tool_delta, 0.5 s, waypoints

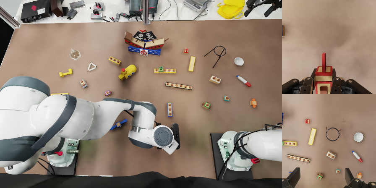R 494 495 530, -6 100 -5, 100 6 1, 87. L 69 866 22, 3 100 3, 1 3 -100, 32. Camera 946, -4 95 32, 100 4 0

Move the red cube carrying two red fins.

L530487546496497503469
